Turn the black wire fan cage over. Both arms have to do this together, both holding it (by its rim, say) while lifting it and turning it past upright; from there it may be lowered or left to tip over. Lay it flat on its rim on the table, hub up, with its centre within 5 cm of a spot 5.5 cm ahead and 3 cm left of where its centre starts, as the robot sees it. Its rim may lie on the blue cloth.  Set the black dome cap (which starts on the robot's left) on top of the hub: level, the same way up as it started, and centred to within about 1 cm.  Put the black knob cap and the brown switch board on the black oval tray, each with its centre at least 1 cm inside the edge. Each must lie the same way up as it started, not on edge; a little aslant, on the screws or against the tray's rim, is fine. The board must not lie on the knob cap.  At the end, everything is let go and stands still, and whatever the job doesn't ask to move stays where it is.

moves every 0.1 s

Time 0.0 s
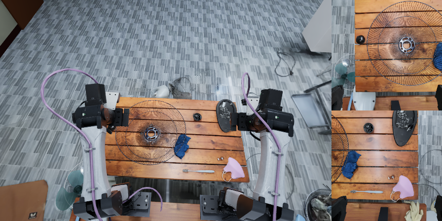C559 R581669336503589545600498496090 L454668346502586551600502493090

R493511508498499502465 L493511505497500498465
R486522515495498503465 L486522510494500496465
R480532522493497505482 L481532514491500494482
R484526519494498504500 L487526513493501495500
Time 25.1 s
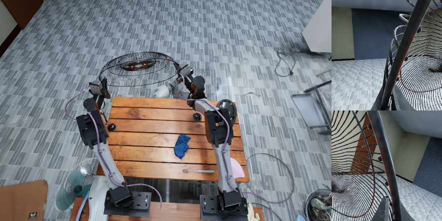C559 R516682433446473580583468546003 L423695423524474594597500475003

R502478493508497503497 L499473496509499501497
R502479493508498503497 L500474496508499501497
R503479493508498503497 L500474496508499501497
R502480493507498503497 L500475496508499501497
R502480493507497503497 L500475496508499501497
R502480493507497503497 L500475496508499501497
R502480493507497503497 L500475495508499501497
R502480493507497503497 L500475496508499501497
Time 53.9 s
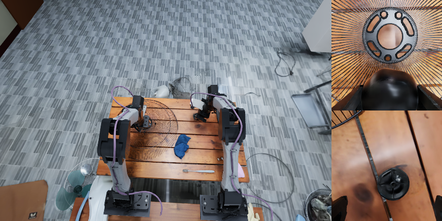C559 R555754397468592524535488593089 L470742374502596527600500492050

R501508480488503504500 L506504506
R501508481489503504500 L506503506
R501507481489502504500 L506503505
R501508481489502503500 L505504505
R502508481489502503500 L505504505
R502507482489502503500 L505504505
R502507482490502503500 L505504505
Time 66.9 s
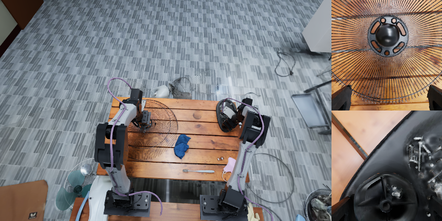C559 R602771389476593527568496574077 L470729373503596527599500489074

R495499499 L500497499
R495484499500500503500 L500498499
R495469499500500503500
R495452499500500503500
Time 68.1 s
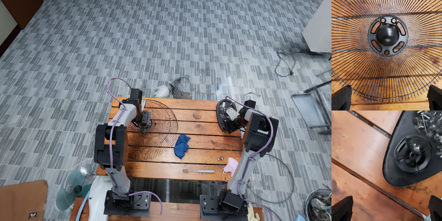C559 R598755375484595528587501550077 L470728373503596527599500489074

R492478489507529500500
R492479490508529500500
R493481488507530500500
R493483486507530500500
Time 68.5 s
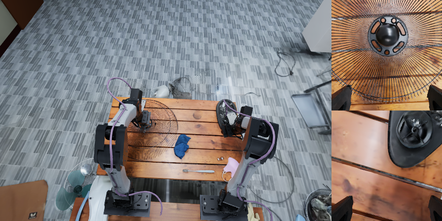C559 R595753365495595531598498521077 L470728373503596527599500489074

R493484486507530500500
R493485485507530500500
R494486485507530499500
R494487484507530499500
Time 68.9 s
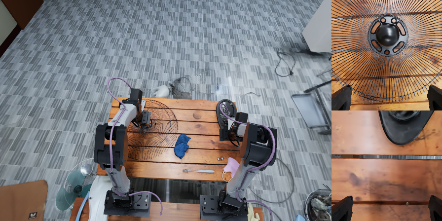C559 R591753357506595532600496493077 L470728373503596527599500489074

R494488484507530500500
R495489483507531500500
R495490482507531500500
R495491481506531500500
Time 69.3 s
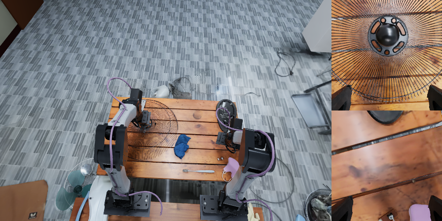C559 R589753349515594529594495466077 L470728373503596527599500489074

R494492481506531499500
R495493480506531499500
R495494478506531499500
R495495477506532499500
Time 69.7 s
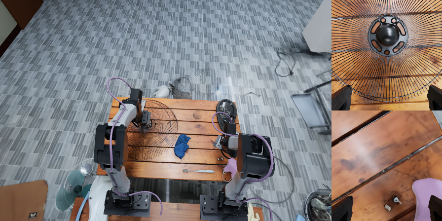C559 R586753341524594524581494442077 L470728373503596527599500489074

R495496476506532499500
R495498475505532499500
R496499473504532500500
R498498480503524500500
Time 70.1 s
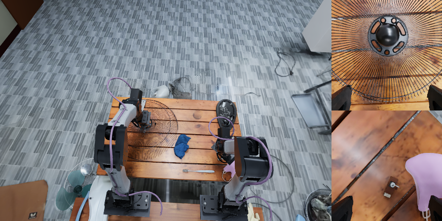C559 R583755334531593518562494422077 L470728373503596527599500489074

R498499481503522500469
R498500482503520499469
R497501481502519499484
R498500484502515499500
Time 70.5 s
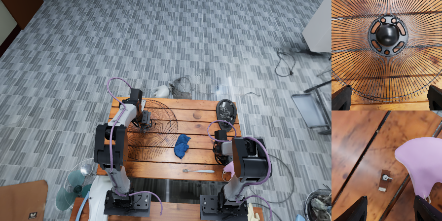C559 R582756330534593514548496412047 L470728373503596527599500489074

R499501487501514499500
R500503488501512499500
R499506488500512499500
R499508487499511499500
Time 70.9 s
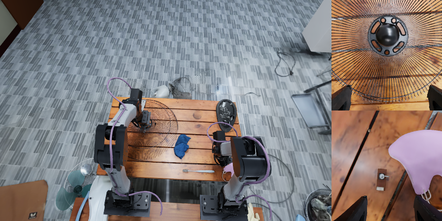C559 R582757329535593511538497407047 L470728373503596527599500489074

R499508488499511499500
R499506490500510499500
R500503492500508499500
R500501494500505499500
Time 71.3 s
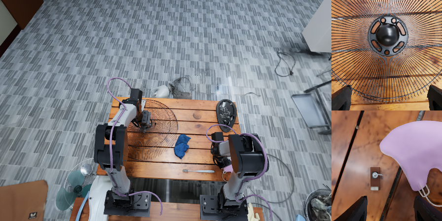C559 R582759327536593508530496405047 L470728373503596527599500489074

R501500496500503498500
R501499496
R501499496
R500499497
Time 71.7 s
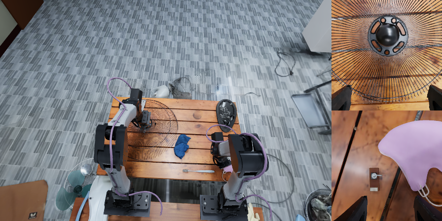C559 R582759327536593507529496404047 L470728373503596527599500489074

R500499497
R500499497
R500499497
R500499497
R500499497
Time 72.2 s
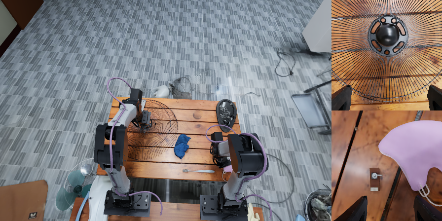C559 R582759327537593508528497404047 L470728373503596527599500489074

R501499497
R501499497
R500499498
R500499498
R500500498
R500500498
R500500498
R500500498
R500500498
R500500498
R500500498
R500500498
hold
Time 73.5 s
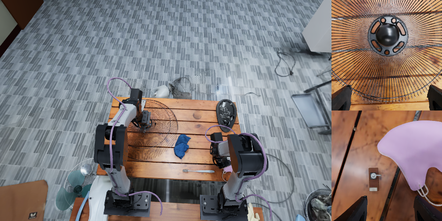C559 R582759326538592507528496404047 L470728373503596527599500489074

hold
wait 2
R502511507
R502521513
R502522513
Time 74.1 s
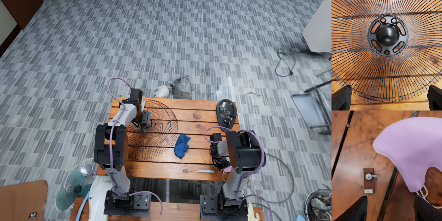C559 R582763325538592504528493404047 L470728373503596527599500489074

R502520519
R503516522505499501500
R503517521504499501500
R503516517
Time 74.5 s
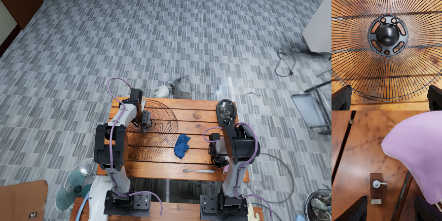C559 R582769329538592506528495404047 L470728373503596527599500489074

R502511514
R502509513
R502509512
R503510511
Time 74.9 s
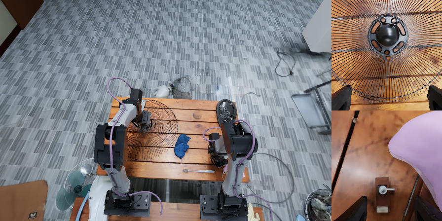C559 R582772331538592507528495404047 L470728373503596527599500489074

R503511509
R503511508
R502509508
R502506507
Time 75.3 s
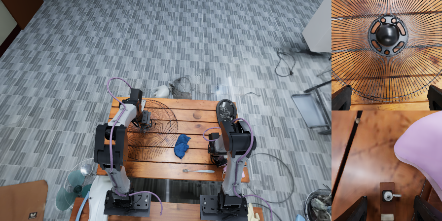C559 R583773333538592507528496404047 L470728373503596527599500489074

R501506504
R501506502
R501506502
R501506502
R501506502
R501506502
R501506502
R500506501
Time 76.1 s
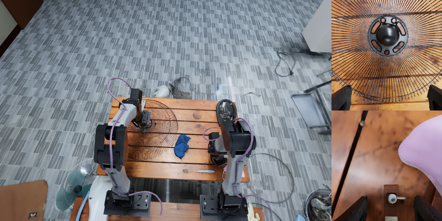C559 R583773334539592508528496404047 L470728373503596527599500489074

R500506500
R500506499
R500506499499500502460
R500506499499500502460
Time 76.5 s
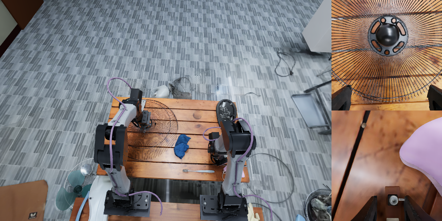C559 R584773335540591509528497404021 L470728373503596527599500489074

R499506499498500502473
R498503498498500503486
R498503498498500503486
R498503498498500503486
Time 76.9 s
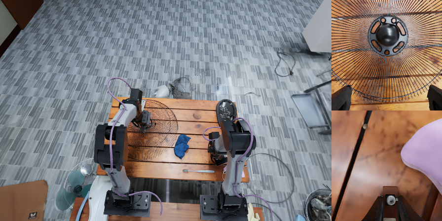C559 R584773335540591509528497404014 L470728373503596527599500489074

R498480498498499503490
R498457498499500503490
R501444514499495502490
R504442528499489502490
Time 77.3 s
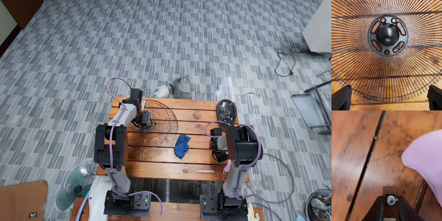C559 R584761338539591511530499405014 L470728373503596527599500489074

R507464534496487502490
R508480534494486502490
R507490533494486502490
R503497521494489502490
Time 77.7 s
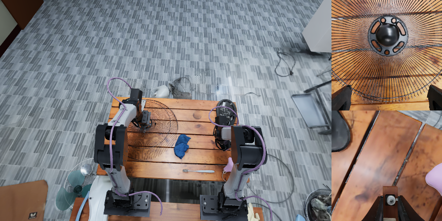C559 R587753350538591515538499408014 L470728373503596527599500489074

R503500524495488502490
R504501529496488502490
R507500540497487502490
R505499532499490502490
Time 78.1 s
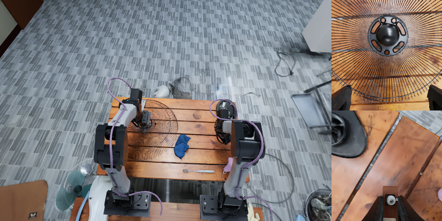C559 R589753358537592515547496412014 L470728373503596527599500490074

R505500532499490502490
R505503533498489503490
R507505542498488503490
R505503532499490502490
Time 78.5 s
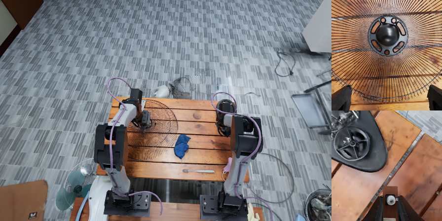C559 R592754371535592518555495417014 L470728373503596527599500490074

R504504531499489502490
R504506533499488502490
R507508543499488503490
R505505532500490503490
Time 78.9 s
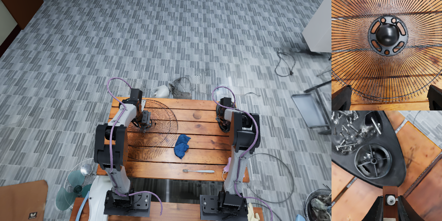C559 R594756382533592521563495422014 L470728373503596527599500490074

R505506531500490503490
R504508532499489502490
R506512543499487502490
R504510532500490502490
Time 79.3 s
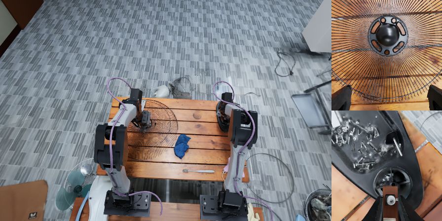C559 R596758391532592524568495427014 L470728373503596527599500490074

R505511529499490503490
R505514530499489503490
R507515538500488503490
R505514528500490502490
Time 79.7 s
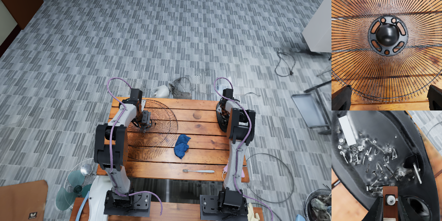C559 R599761402529592526574495433014 L470728373503596527599500490074

R502515519498493503490
R501515516499495503490
R501514518500496503490
R501514514500497502490
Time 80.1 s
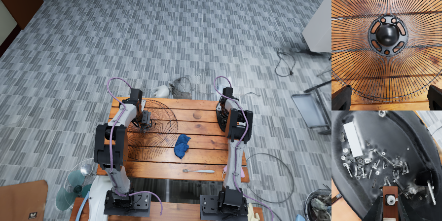C559 R600766407528592527577495437014 L470728373503596527599500490074

R501512511500498502490
R502509510
R502508510
R502507510
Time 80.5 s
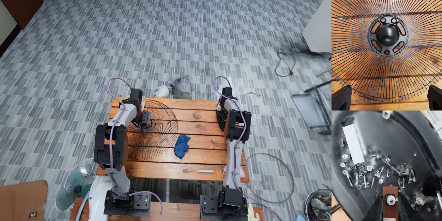C559 R600769410528592526578494437014 L470728373503596527599500490074

R502507510
R502508509
R501506507
R501504504
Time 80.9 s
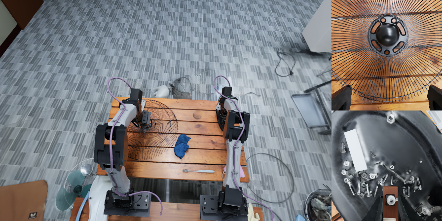C559 R601771412528592526578494437014 L470728373503596527599500490074

R501503503
R501501504
R501501504
R501502504
R501501504
R501502504
R501501504
R501501504
R501501504
R501501504
R501501504
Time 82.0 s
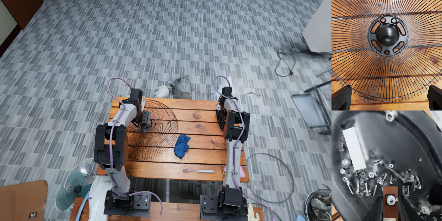C559 R601771412527593526578494437014 L470728373503596527599500490074

R501501504
R500501504
R499501503
R498501502
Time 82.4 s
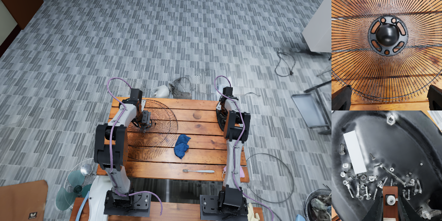C559 R601771412526593527578496438014 L470728373503596527599500490074

hold
hold
R499500501500500500520
R499500501500500500520
R499500501500500500517
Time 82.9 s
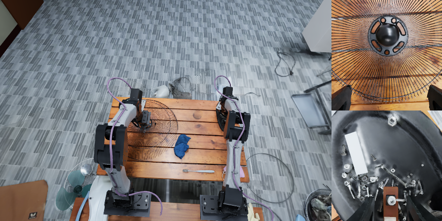C559 R601771413526593527578496438032 L470728373503596527599500490074

hold
R499501499
R499501499
R499486499
R499471499
R499454499
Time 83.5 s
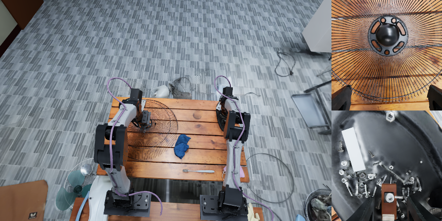C559 R601772411526594524578495438032 L470728373503596527599500490074

R499436502
R498419499504500500500
R499426503506500499500
R497428494506500499500
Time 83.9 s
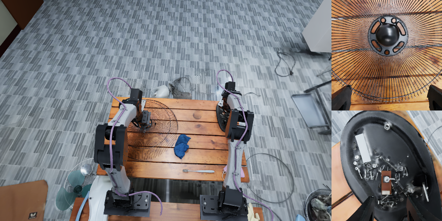C559 R601756410526593526578496438032 L470728373503596527599500490074

R494446479503500500500
R491461466
R491466469
R495468485505500499500
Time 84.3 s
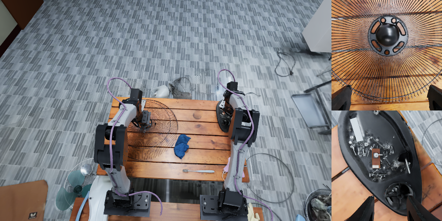C559 R599748399525595521578493438032 L470728373503596527599500490074

R495470491507500499500
R495472493507500499500
R495474490506500499500
R495474492506500499500
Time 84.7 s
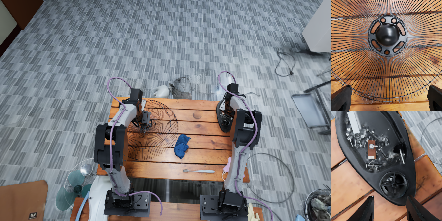C559 R598746395525594522578494438032 L470728373503596527599500490074

R496474495506500499500
R496476496506500499500
R496477496505500499500
R496478495505500499500
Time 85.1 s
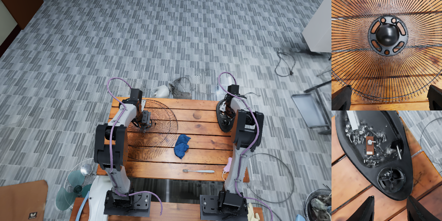C559 R597744392525594523578494438033 L470728373503596527599500490074

R496478495505500499500
R497478496505500499500
R497479500505500499500
R498480502505500499500
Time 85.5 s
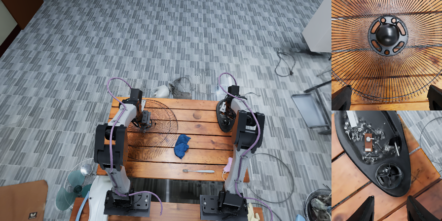C559 R597743390525594523578494438033 L470728373503596527599500490074

R498481502505500499500
R498482502504501499500
R498482501504500499500
R498482501504500499500
R498482501504501499500
R498482501504501499500
R498481501504501499500
R499482501504500499500
R499482501504500499500
R498482501504501499500
R498482502504500499500
R498482501504500499500
R498482501504501499500
R498482501504501499500
R498482501504501499500
R498482501504500499500
R499482501504500499500
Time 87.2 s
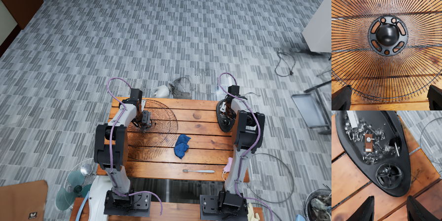C559 R597742390525594524578495438033 L470728373503596527599500490074

R499483502504500499500
R499487501503501499500
R498489501
R498490501
R498490501
R498490501
R499490501
R498490501
R499490500
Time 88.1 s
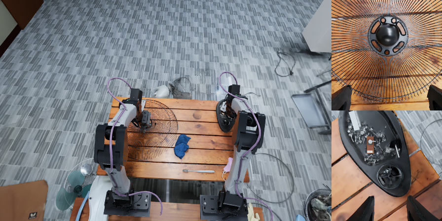C559 R597741391525593525578495438033 L470728373503596527599500490074

R499491500
R499491500
R498492500
R498492500
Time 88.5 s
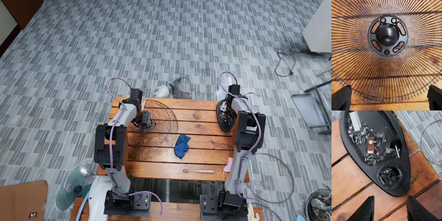C559 R597741391525593525578496438033 L470728373503596527599500490074

R498492500
R499492500
R499492500
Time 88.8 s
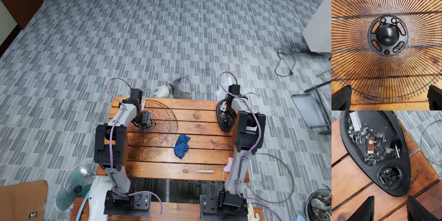C559 R597740391525593525578496438033 L470728373503596527599500490074

done
